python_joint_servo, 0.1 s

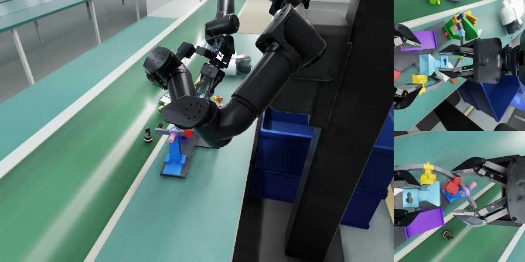R joints 71 -139 -46 -138 -104 15 -33, 302 -20 237, 30 50 -82, 87 -50 1, 31. L joints -41 45 -52 -120 8 32 -82, 333 51 268, -31 -56 -76, -87 50 -1, 64. Camera 52 989 788, 21 -79 -57, -97 -26 0
right.servo_j([1.240, -2.432, -0.810, -2.409, -1.818, 0.263, -0.572])
right.gripper.move(0.031)
left.servo_j([-0.721, 0.793, -0.911, -2.100, 0.147, 0.551, -1.428])
left.gripper.move(0.064)

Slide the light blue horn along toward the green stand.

right.gripper.move(0.020)
left.servo_j([-0.703, 0.766, -0.943, -2.094, 0.118, 0.553, -1.397])
